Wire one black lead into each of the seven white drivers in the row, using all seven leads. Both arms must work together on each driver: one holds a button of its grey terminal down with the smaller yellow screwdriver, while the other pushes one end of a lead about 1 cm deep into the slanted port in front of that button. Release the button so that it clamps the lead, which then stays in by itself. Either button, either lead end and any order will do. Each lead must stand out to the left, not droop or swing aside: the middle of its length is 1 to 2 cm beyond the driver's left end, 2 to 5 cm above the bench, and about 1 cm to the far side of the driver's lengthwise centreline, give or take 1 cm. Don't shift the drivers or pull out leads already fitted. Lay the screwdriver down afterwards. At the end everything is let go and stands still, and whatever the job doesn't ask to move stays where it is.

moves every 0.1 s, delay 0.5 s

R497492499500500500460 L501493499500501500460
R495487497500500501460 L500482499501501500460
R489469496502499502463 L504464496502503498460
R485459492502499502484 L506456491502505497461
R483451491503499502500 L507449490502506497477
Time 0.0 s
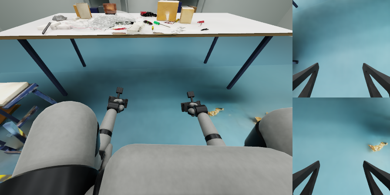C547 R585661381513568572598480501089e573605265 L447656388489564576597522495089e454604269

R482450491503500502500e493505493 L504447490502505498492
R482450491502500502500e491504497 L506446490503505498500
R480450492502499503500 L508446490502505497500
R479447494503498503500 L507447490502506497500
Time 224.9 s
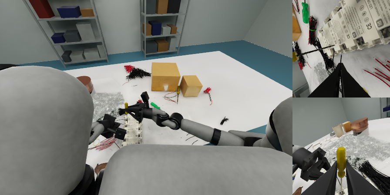C547 R474611333403503524523537590017e591587273 L465632323539575553469565430002e412527257

hold
R499502500
R500502500
hold
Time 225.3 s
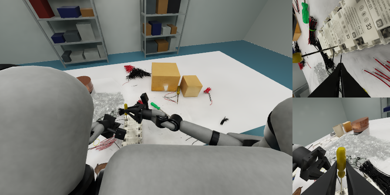C547 R473612333403502524523537590017e591589272 L465632322539575553469565430002e412528257

hold
hold
hold
hold
R500504501 L501502499
R500507502 L503504497
R500507502 L504505496
R499503501 L503503498
L502501500
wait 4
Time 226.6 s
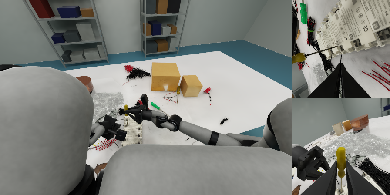C547 R473615333403504524523538590017e590589271 L465633321539576553469565430002e412528257

hold
hold
hold
R499503498 L502503502
R498505496 L503505503
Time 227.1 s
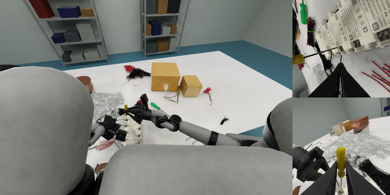C547 R473614333403503524523537590017e590589271 L465633321539576553469565430002e412528257

R498505496 L502504502
R499503498 L499503501
R499502499 L497502501
R499502499 L497502500
R499502499 L498502501
L498502500
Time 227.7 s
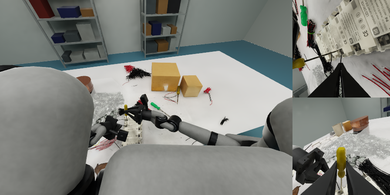C547 R473615333403503524523537590017e589590271 L467634321540575552469565430002e412529258

L498502500
L498502500
L498502500
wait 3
R501501500 L501500501
L501499502
R501504500 L501499503
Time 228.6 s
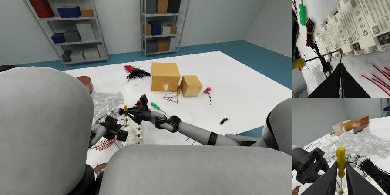C547 R473615332403503524523537590017e589590271 L466634321539576553469565430002e412530258

R501507500 L501499502
R501506500
R501505500
R501505500
R501504500
R501504499
R502504500
R501504500
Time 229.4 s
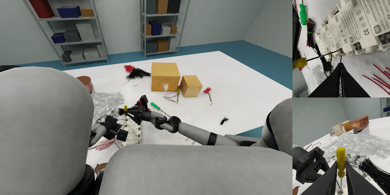C547 R473615333403502524523537590017e589590271 L466634322539576553469564430002e412530258

R500503499
R501503499
R500502500
hold
hold
R500502500
R500502500
R500502500
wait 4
R501504500 L502503499
R501506499 L503505498
R501505499 L503504499
R502503500 L503503499
R502503500 L501503498
R501503500 L501503498
R502503500 L501502498
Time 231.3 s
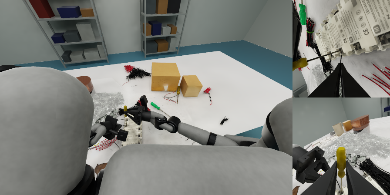C547 R472616332403502524523537590017e589591271 L466634322539576553469565430002e412530258

R502503500 L502502498
R501503500 L501502499
R501503501
R501503501
R501503500
R501503500
R501503500
R501503500
R501503500 L502503500
R501502500 L503504500
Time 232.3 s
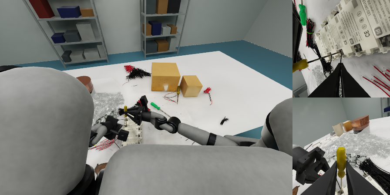C547 R473616332403501524523537590017e588591271 L467635322539576553469565430002e412530258

R501502500 L505504499
R500502500 L505503500
R500502500 L503502500501498505500
R500502500 L502501499502497509500
R500502500 L503501497500496510500
R500502500 L502501498500496510500
R500502500 L503502497499496511500
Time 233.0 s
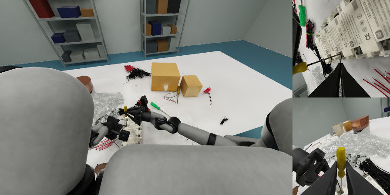C547 R473616332403501524523537590017e588591271 L468635322539575553469565430002e412532259

R501502500 L503502497499496511500
R500502500 L502502497499497506500
R500502500 L501503497
R500502500 L500503498
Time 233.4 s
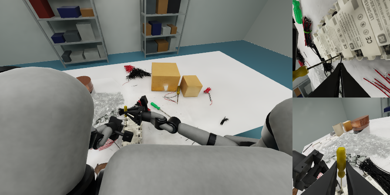C547 R473616332403501524523537590017e588591271 L469635322527577557465563431002e412533260

L501502498
R500502500 L500502498
L500502498
L500502498
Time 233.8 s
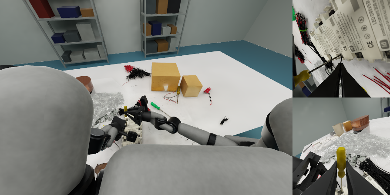C547 R473616332403501524523537590017e588591271 L469635322515579559461560430002e413536262

L500502498
L500502499
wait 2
R500502500
hold
R500502500
L501502501
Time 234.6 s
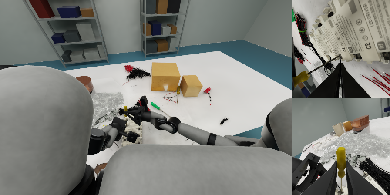C547 R473616332403501524523537590017e588591271 L470635322515580559461559429002e413536262

L501502501
R500502500 L501501501
hold
hold
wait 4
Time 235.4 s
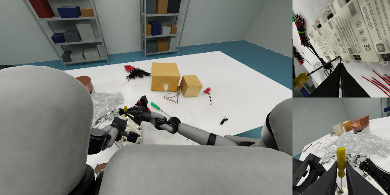C547 R473616332403501524523537590017e588591271 L470636321515580558461559429002e413536262

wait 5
R499500501
R498498501
R497496502
R497494502
R496492503
R496490504
R496487503 L500502500500500500508
R496484502 L500501500500500500508
R496480502 L501498499500501500507e502494503
R496477501502501503490 L501495497e502492502
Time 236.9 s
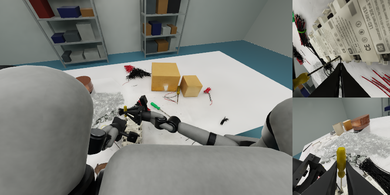C547 R472616333403503523523537590017e589590271 L470636321515580558461559429002e413536262

R495473501502500503490 L501490498
R494469501501500504490 L502488497
R494472502501500504490 L502488497
R494477501502500504490 L499489499
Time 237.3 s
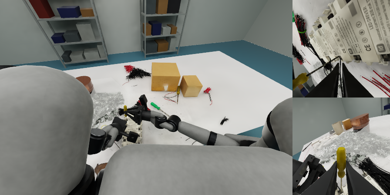C547 R473616333403505524524537590017e589590272 L470636321515580558461558429007e413536262

R495481501501500504490 L499490501
R495481500501500504490 L499493499
R494480500502500504490 L499493499
R494480501502500504490 L501493498e503490500
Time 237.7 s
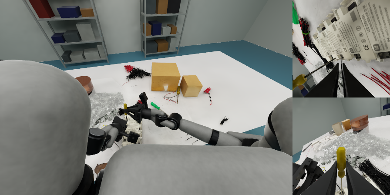C547 R473612333403506524525537590017e591588272 L471632320516580558461559429007e413533262

R494481500501500504490 L501494499e503490501
R494483500501500503490 L500496504
R494484500501499503490 L499498504
R494484500501499504490
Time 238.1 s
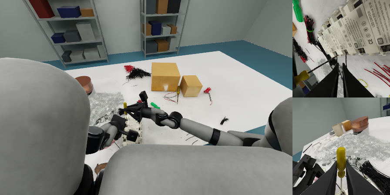C547 R473610333403506524525537590017e591588273 L471628320515580559461559429007e413529260

R494483500502500504490
R495484500502500504490
R496488500501500503490
R498494501
